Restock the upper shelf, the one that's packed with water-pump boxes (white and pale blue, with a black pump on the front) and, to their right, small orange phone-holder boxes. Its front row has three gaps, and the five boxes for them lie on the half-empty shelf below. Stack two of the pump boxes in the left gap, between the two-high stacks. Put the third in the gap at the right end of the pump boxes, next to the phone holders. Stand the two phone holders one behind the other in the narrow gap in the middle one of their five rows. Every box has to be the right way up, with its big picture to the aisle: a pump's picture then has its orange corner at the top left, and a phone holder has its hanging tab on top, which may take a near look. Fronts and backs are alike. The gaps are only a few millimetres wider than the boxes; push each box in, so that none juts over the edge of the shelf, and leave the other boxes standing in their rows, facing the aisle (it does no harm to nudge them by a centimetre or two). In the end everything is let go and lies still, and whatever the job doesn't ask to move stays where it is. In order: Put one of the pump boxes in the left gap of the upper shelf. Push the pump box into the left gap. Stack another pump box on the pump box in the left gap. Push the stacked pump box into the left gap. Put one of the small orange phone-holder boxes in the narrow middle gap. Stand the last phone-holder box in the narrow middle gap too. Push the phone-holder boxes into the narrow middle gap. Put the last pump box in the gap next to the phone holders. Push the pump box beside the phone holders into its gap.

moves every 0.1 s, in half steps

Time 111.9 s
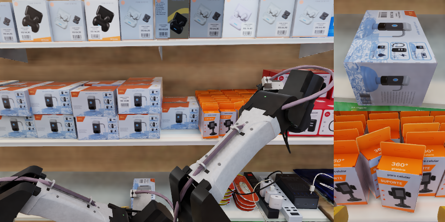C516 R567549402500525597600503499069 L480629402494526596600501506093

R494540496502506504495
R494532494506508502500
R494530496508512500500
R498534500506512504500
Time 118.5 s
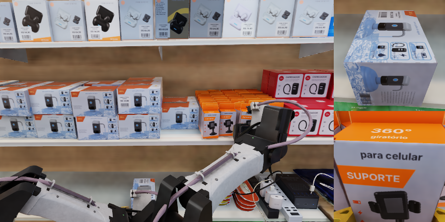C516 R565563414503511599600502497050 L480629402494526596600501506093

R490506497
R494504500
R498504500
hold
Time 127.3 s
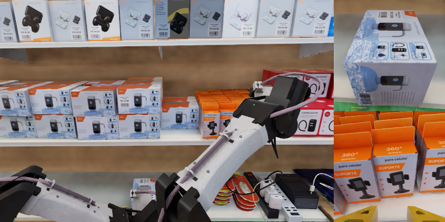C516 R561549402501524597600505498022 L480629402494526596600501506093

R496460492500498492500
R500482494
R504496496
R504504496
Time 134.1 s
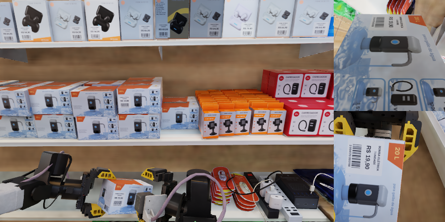C516 R481598382415508552513407535093 L458606394591531527517412544080

R503528518488506501500 L504468500508502494490
R503530514488504501500 L502474502506500498490
R501528512490504501500 L500484502
R501526512490504501500 L500490502
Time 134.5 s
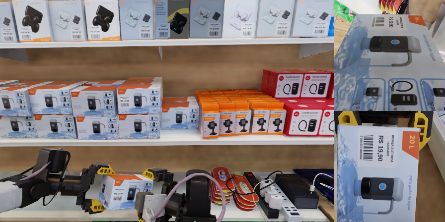C516 R481599383415508553514408536093 L459602394592528527515410541080

R501524510492504500500
R500514506 L500506502
R500506502 L500504502
L500504502
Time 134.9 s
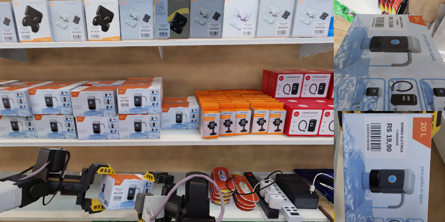C516 R482602384417510554514409539093 L459602394592528527515410541080

L500504502
L500502504
L498502504
hold
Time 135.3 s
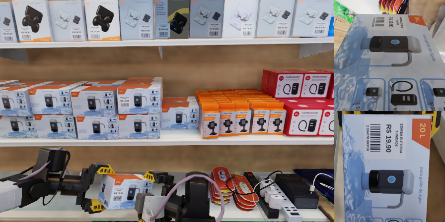C516 R481602384417510554514409539093 L459602394592529527516410541080

hold
hold
R496502498502500502500
R492504498504502504500
R488512507498504504500
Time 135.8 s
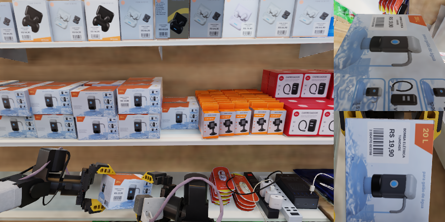C516 R480602384416508553515408537093 L459602394592529527516410541080

R487516515494506502500
R487514521494506502500
R487512525494508500500
R485506525496508500500
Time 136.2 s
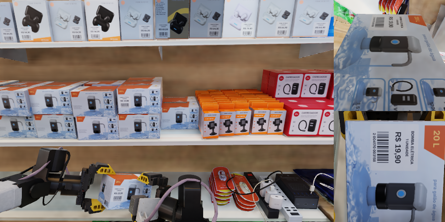C516 R477604385415508553515409538093 L459602394592529527516410541080

R481500525498506500500
R477500523498504500500
R475502521498500500500
R485500517
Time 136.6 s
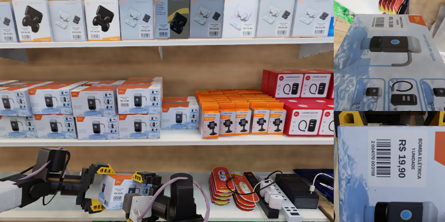C516 R472605388415508551515409539093 L459602394592529527516410541080

R497498512
R502494506
R502492504
R502492504
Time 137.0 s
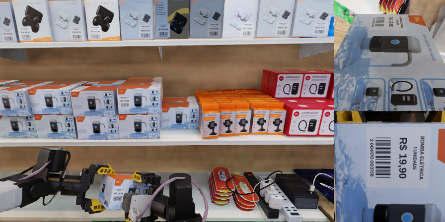C516 R472605389415508552515409540093 L459603394592529527516410541080

R500492502
R500492502
R500492502
R500492502
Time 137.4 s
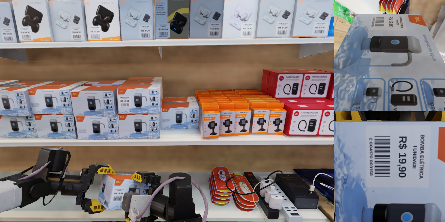C516 R472605389415509552515409540093 L459603394592529527516410541080

R500492500
R500492500
R500492500
R500492500
R500494500
hold
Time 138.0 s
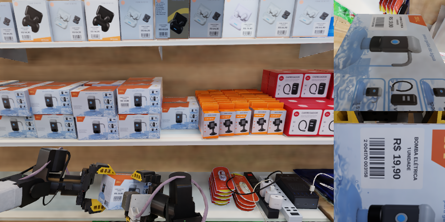C516 R472604389415508553516409539093 L459603394592529527516410541080

hold
hold
hold
R500500500500500500460
R500500500500500500460
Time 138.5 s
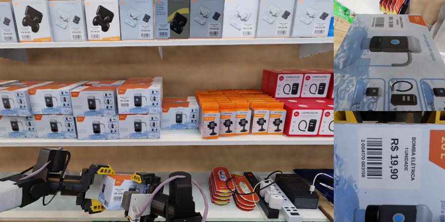C516 R472604389415508553516409539080 L459603394592529527516410541080

R500502500500500500460
R500502500500500500460
R500502500500500500460
L502500500500500498514
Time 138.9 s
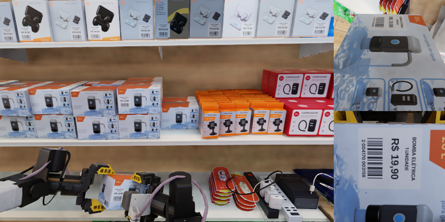C516 R472604389415508553516409539080 L459603394592529527516410541080

L500500500500500498514
L500500500500500500512
L500508496
L500508498
L498508498
L477480487506506500500
